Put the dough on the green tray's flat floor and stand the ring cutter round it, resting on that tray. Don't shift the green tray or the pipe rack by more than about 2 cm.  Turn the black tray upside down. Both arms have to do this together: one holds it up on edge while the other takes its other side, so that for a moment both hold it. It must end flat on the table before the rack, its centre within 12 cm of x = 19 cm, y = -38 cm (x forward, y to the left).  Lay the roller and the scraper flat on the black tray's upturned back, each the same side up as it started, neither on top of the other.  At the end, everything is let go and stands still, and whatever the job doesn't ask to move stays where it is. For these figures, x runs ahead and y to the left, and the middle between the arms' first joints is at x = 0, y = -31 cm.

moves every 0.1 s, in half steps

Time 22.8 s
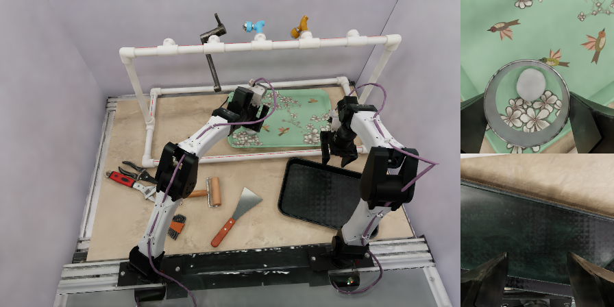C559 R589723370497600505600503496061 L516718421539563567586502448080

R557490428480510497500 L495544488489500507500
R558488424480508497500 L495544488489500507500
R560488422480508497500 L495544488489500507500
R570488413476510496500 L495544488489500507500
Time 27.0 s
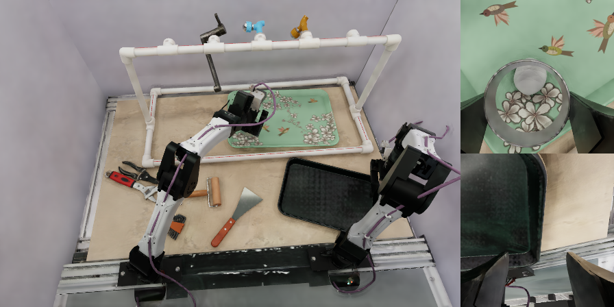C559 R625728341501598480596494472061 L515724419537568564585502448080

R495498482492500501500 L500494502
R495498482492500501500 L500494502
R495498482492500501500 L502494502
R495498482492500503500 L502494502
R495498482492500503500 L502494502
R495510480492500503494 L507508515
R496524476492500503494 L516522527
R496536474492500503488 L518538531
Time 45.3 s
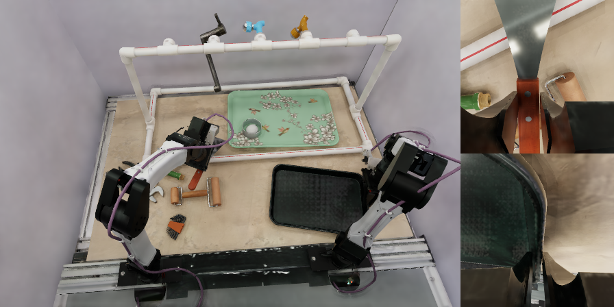C559 R615739339484597480598513486010 L469724373511591540594503466022

R443498516502490530491 L477482571504494496490
R443498516502490532491 L475482568504494498490
R441498516502490534491 L479480569504494496490
R436498520501488536492 L474478582504492496490
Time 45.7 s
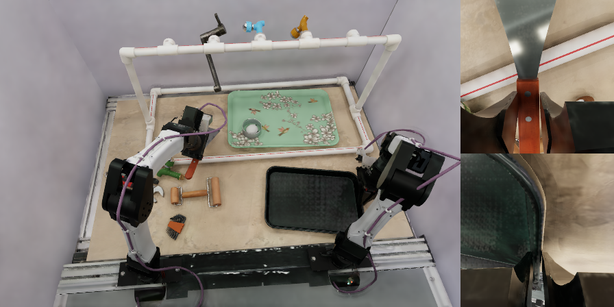C559 R611739341477595480597521490009 L464724383510590542595503471022

R443498516502490532492 L473482566502492498490
R441498518502490532492 L471484564500492498490
R439498516502490532492 L474484562500492498490
R434498519501488536492 L471482576500492498490
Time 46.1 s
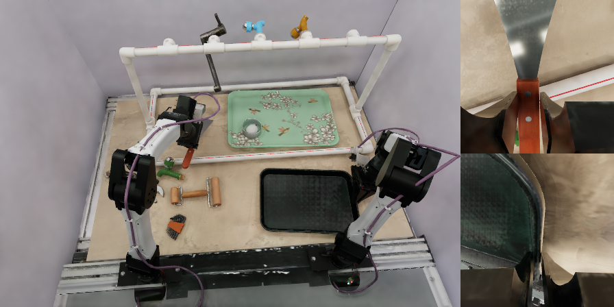C559 R606739342470593478595530495008 L459725394508590543597503476022

R441498516502490532493 L474484560500492498490
R441498518502490532493 L472486558500492498490
R441496518502490532493 L472486556498492498490
R434496521502490534493 L469482572500492498490
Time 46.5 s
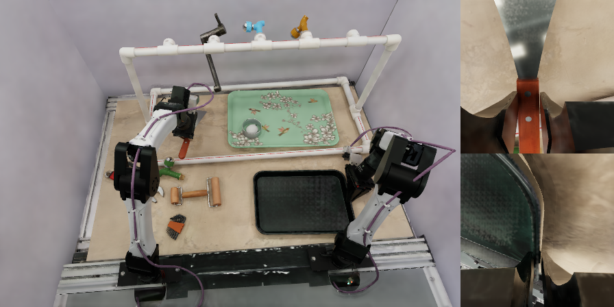C559 R601739343462589476592539500007 L454725405505590543598503482022

R443496518502492532493 L474484560500492498490
R443496518502492532494 L475508544498494500490
R443496516502494532494 L482526531496494500490
R439494518500494534494 L488532531
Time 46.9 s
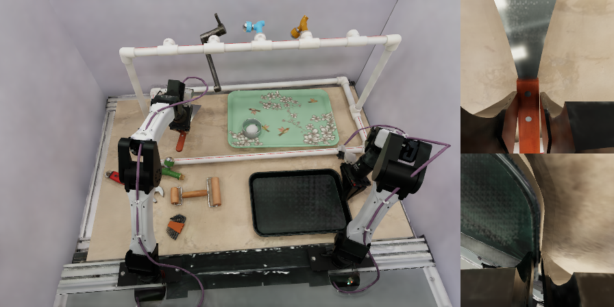C559 R597739345457586473589546506007 L449729415503590543599503487022

R441494516500496532493 L488528531
R449494514500498528493 L492520524
R457494511502502524493 L499506520506498498490
R463494509502502522493 L505500518508500497490
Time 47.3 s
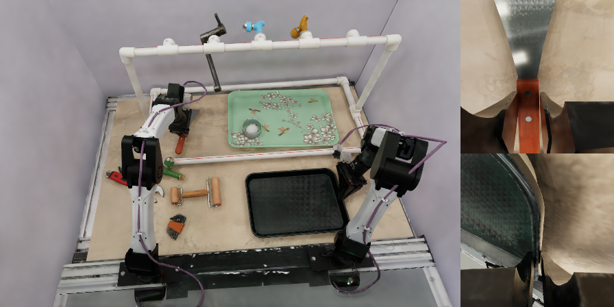C559 R594739346454584471586550508007 L446735416502591541599503488022

R465494510503502520493 L507502517508500497490
R465494510503502520493 L507510511506500498490
R465496510501504520493 L506514506
R465496510501504520493 L506514506
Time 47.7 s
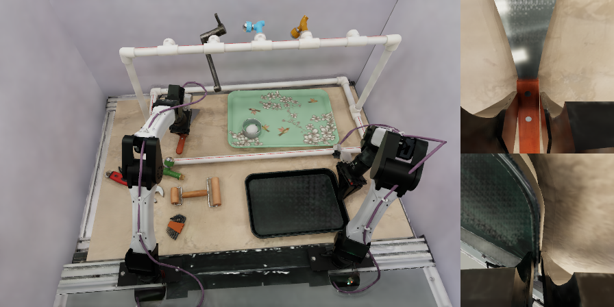C559 R594739346454584471586550508007 L447737417502591542599503488022

R465496508501504518493 L505514508
R467496508501502518493 L505510508
R467496508501502518493 L506506506
R467494508501502518493 L506502506
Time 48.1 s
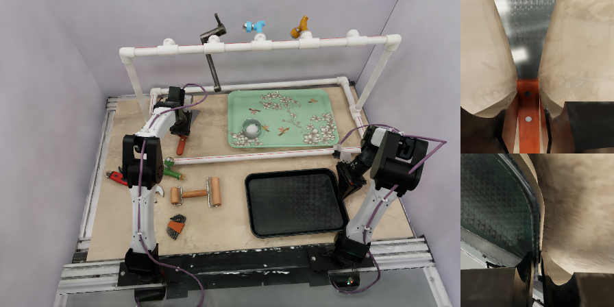C559 R594739346453584471586551508007 L447739417502590543599503488022

R467496508501502518493 L506498504
R467496508501502518493 L506498504
R467496508501502518493 L506498504
R467496508501502518493 L506498504
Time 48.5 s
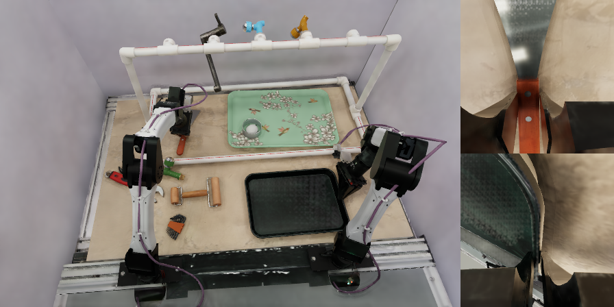C559 R594739346453584471586551508007 L447739417502590543599503488022

R467496508501502518493 L506496504
R469494508501504516493 L506496504
R473494508501504516493 L506496504
R477496508501504512493 L506496504
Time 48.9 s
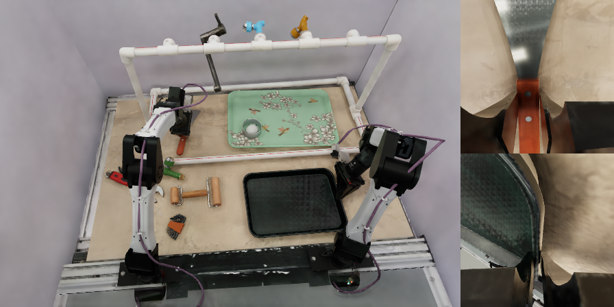C559 R592739346451582471584553508007 L447739417502590543599503488022

R481496507501504510493 L506496504
R483494507501504510493 L506496504
R483494507503504510493 L506496504
R483496507501504510493 L506496504
R483496507501504510493 L506496504
R483496507501504510493 L506496504
R485496507501504508493 L506496504
R486496505501504508493 L506496504
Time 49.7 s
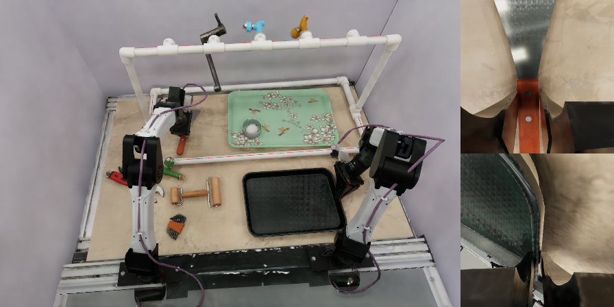C559 R591739346449581471583555507007 L447739417502590543599503488022

R488496505501502508493 L506498504
R488496505502502506493 L506496504
R488496505502502506493 L506498502
R490496505502502506493 L504496502
R490496505502502506493 L504496502
R490496505502502506493 L504496502
R490496505502502506493 L504498502
R490496505502502506493 L504498502500500498540
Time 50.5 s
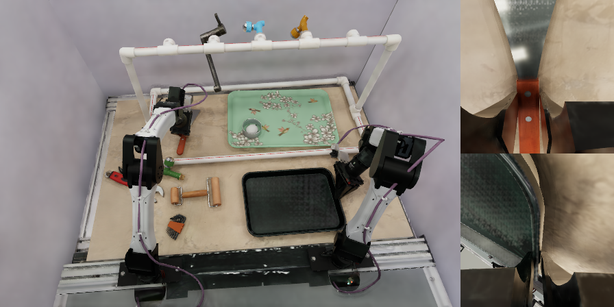C559 R591739346448581471583556507008 L447739418502590543599503488023

R492496503 L504496502500500498540
R494496504 L506496502500500498540
R496496502 L504496502500500498532
R498496502 L504496502500500498528
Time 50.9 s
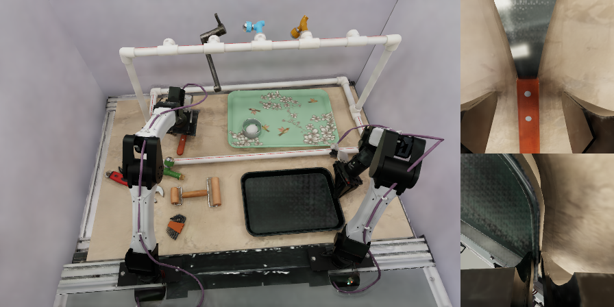C559 R590739347447580472582557507008 L447739418502590543599503488080

R498496502 L504496502500500498519
L506496502
L504496502
L504496502
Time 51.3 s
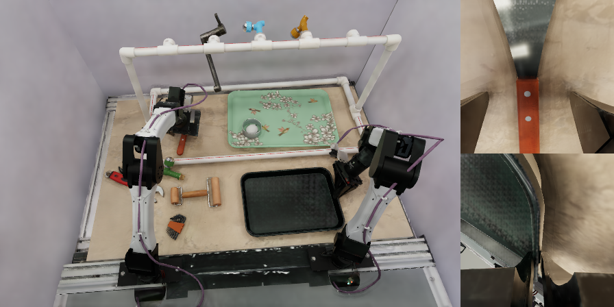C559 R590739347447580472582557507008 L447739417502590543599503488089

L504496502
R500466502504500500493 L503468490
R500436506508500501493 L502442478
R493404520520498505493 L509406455504504496500
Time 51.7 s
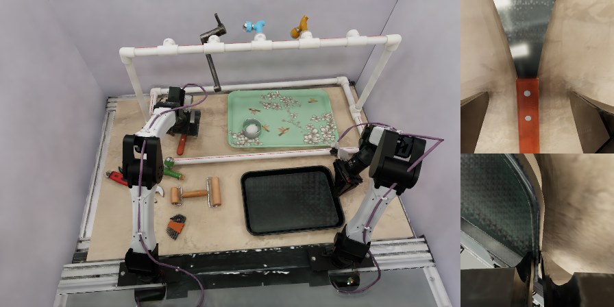C559 R590737349447581475582557509008 L447739417502590543599503488089

R484376527529496508493 L517374433507508492500
R476384528533496512493 L534366418513516487500
R468406526531496514493 L546378421519524481500
R469434518525496514493 L553414426519526481500
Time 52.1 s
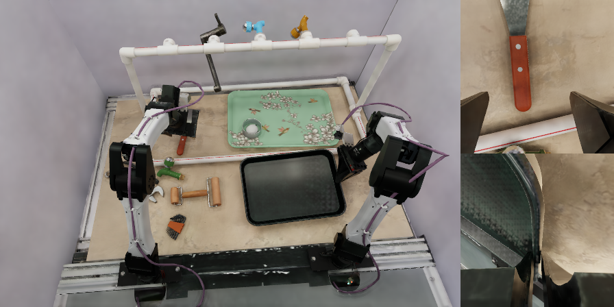C559 R589724357445583489580556523008 L449724406509588546599498484089

R471450518525496514493 L563442430519532481500
R474450526531496512493 L567452437522532479500
R476448530533496512493 L562450442522532479500
R479448537539498511493 L564438444526532478500
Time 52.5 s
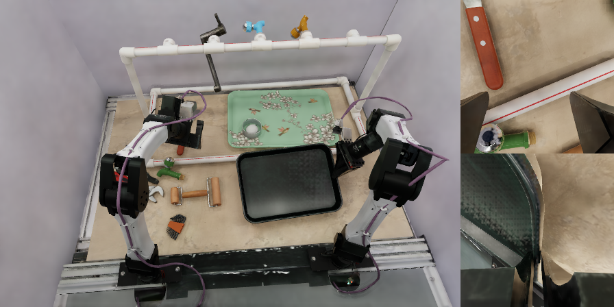C559 R586721359441581495576557530008 L455722395521586547596491473089

R481452539543498511493 L566430447530532478500
R483458535541498511493 L562436446528532478500
R484458533543498511493 L564440440528534478500
R482462529545498513493 L566442441528534476500
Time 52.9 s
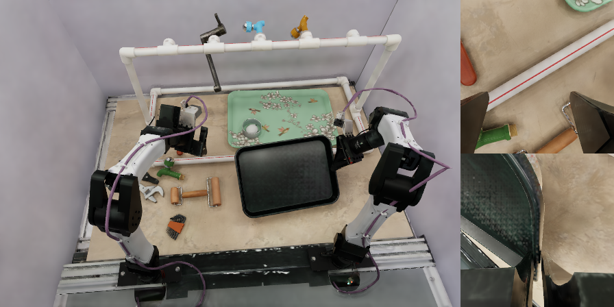C559 R584717366438578509572553544008 L464715385537577552590485458089

R484468523539498513493 L558452446524532480500
R484466523543498515493 L562450444526536476500
R484464527549496516493 L562450442530538474500
R486464527555498518493 L563460436530542470500
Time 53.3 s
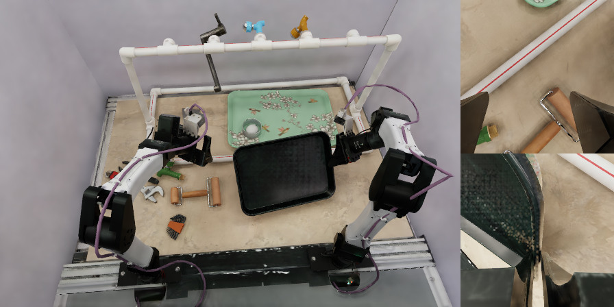C559 R582714368433572519568548556008 L471712376551568552581480445089

R488458529559498518493 L565460436532546468500
R488456533561496518493 L562462448534548468500
R487456537563496521493 L557468454536548468500
R487456537563496521493 L553472458536548468500
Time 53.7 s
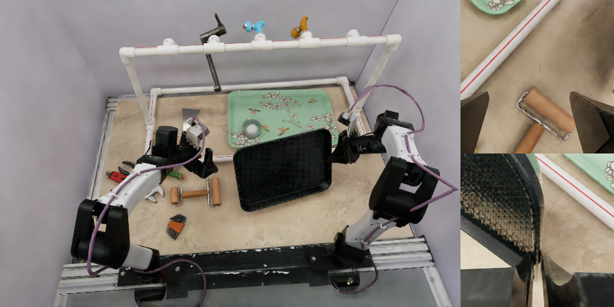C559 R581712372428561533563536569008 L477711368569555547567477429089

R487456537563496521493 L551472458536548467500
R487452537565494521493 L549470459538548467500
R487448537567494521493 L547468457539550465500
R489450537567494521493 L543468459539548465500
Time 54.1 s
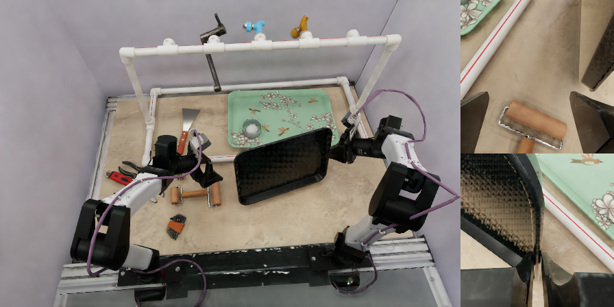C559 R579710376423546544558522578008 L484711362584538538548478415089

R489450535565494521493 L541472459539548465500
R492472531557494518493 L537480461534546468500
R494490526547496515493 L531486462530542472500
R497502518537498513493 L524484466526536476500
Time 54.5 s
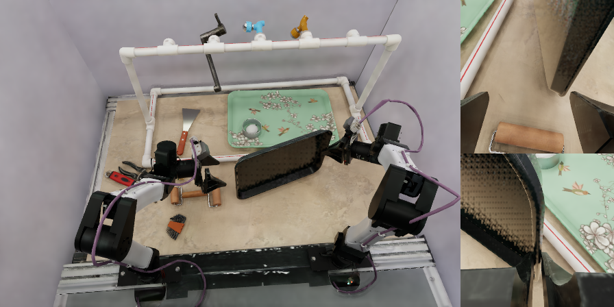C559 R577711379419531550555508583008 L489710358594522525528484405089

R501496514527500510493 L516482471521526481500
R503486512519500509493 L516484471517524483500
R507486509510502505493 L516488469515524483500
R508490507506502504493 L516496467511524485500
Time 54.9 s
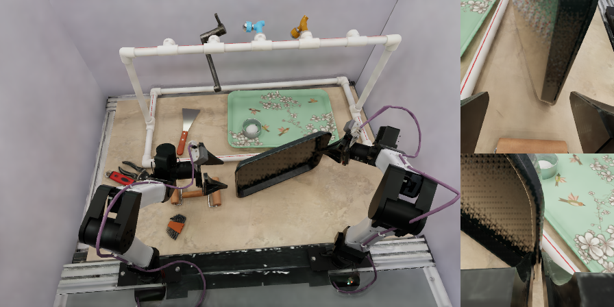C559 R577710380418524551553502585008 L491709356598512517518492402089

R506492502502504504493 L516500467509524487500
R506492502502504504493 L514496467509522487500
R506492502502504504493 L514494469511522487500
R506492502502504504493 L515496465509522487500
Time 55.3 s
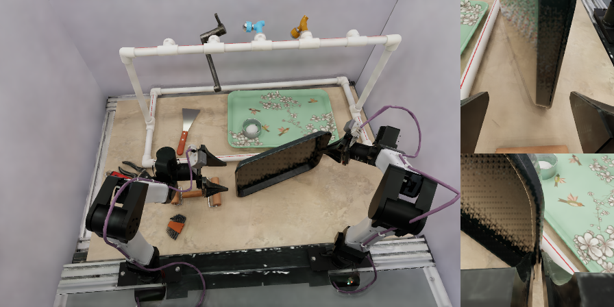C559 R577710380418524552553501585008 L492710354599505509510497401089

R506492500502504504493 L512496469507520490500
R506494500502504506493 L508492474505514492500
R506494500502504506493 L505492480502510496500
R506494498502504506493 L503496482498506498500
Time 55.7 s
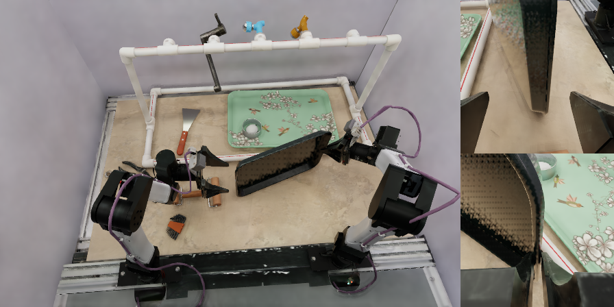C559 R577710381418524552553501585008 L493708353600501504504502400089

R506494498 L503504484494504500500
R506494498 L503506484492504499500
R506494498 L503508484492504501500
R506494498 L503508484492504501500
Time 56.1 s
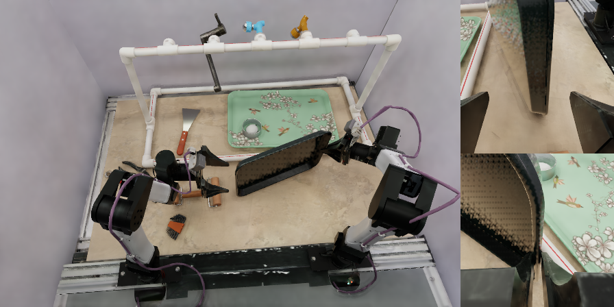C559 R577710381418523552553500585008 L493708353600500503503502400089

R504494498 L503508484492502501500
R504494498 L503508486492502501500
R504494498 L501508486492502501500
R504496496 L501508486492502501500
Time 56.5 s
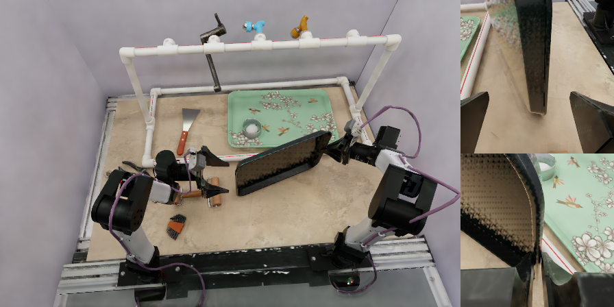C559 R577710381418523552554500584008 L493708352600500503503502400089

R504494496 L501508486492502501500
R504494496 L501508486492502501500
R504494496 L501508486492502501500
R504494496 L501506488492502501500
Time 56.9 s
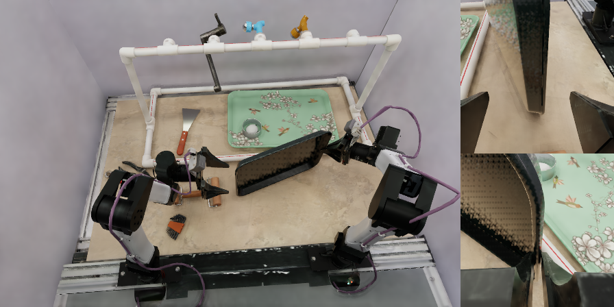C559 R577710381418523552554500584008 L493709352600501503503501400089

R504494496 L503504492494502502500
R504494498 L502500494
R502490498 L500500496
R500488498
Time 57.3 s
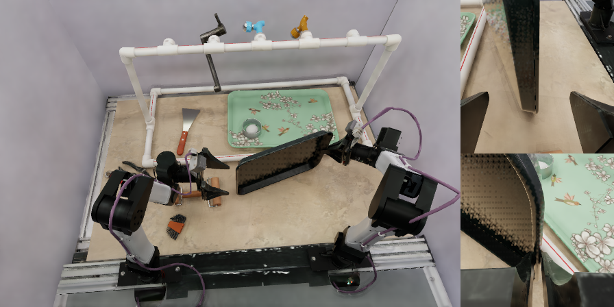C559 R578711381419523554555501583008 L494709351600501502502499400089

R498490498
R496490498
R496490498
R496490498 L500496498
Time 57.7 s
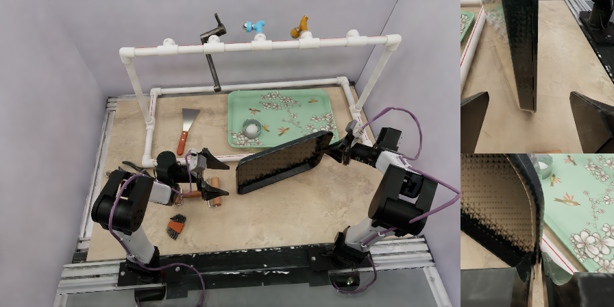C559 R578711381419523554555501583008 L494709351600502502502498400089

R496490496 L500496500
R496490496 L500496500
R496490496
R496490496
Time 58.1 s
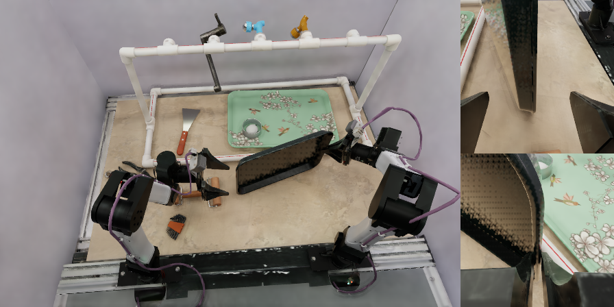C559 R578711381419523554555501583008 L494709351600502502502498400089

R496490496 L516496507502500498465
R496490496 L527496512502502498465
R496490496 L535496517502502496474
R496490496 L526496524
